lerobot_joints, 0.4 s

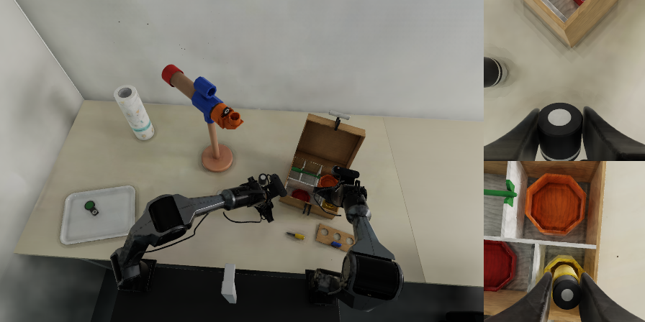R joints -6 80 -40 -3 34 10, 281 -347 111, 35 -10 -93, -26 -97 0, 21. L joints -61 121 -87 10 42 -3, 267 -103 72, 27 -20 -94, -87 -47 -15, 33. Camera -97 -41 1021, 48 2 -88, 6 -100 1
{"right_j1.pos": -6.0, "right_j2.pos": 80.2, "right_j3.pos": -39.6, "right_j4.pos": -3.3, "right_j5.pos": 33.5, "right_j6.pos": 9.6, "right_grip.pos": 21, "left_j1.pos": -60.5, "left_j2.pos": 121.5, "left_j3.pos": -87.0, "left_j4.pos": 10.5, "left_j5.pos": 41.8, "left_j6.pos": -3.5, "left_grip.pos": 33}

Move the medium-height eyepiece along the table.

{"right_j1.pos": -6.0, "right_j2.pos": 80.7, "right_j3.pos": -38.8, "right_j4.pos": -3.3, "right_j5.pos": 32.8, "right_j6.pos": 9.3, "right_grip.pos": 0, "left_j1.pos": -58.0, "left_j2.pos": 120.1, "left_j3.pos": -86.6, "left_j4.pos": 17.8, "left_j5.pos": 29.2, "left_j6.pos": -11.0, "left_grip.pos": 0}
